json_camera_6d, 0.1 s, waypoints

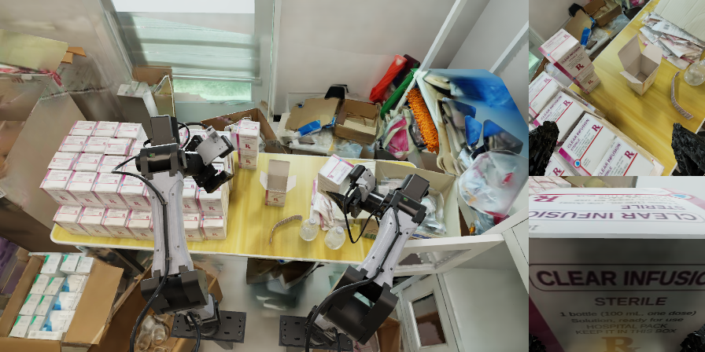R 198 22 817, -71 -41 57, 65 -70 30, 65. L -118 -32 796, 52 -4 86, 56 77 -30, 92. Camera 970, 2 -55 -84
{"right": {"position": [0.198, 0.022, 0.817], "rotation": [-0.281, -0.581, -0.764, 0.648, -0.702, 0.296], "gripper": 0.065}, "left": {"position": [-0.118, -0.032, 0.796], "rotation": [0.648, -0.635, -0.421, 0.560, 0.772, -0.302], "gripper": 0.092}}

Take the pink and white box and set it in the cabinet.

{"right": {"position": [0.212, 0.034, 0.789], "rotation": [-0.213, -0.631, -0.746, 0.734, -0.607, 0.303], "gripper": 0.063}, "left": {"position": [-0.138, -0.024, 0.801], "rotation": [0.571, -0.769, -0.285, 0.718, 0.637, -0.279], "gripper": 0.093}}
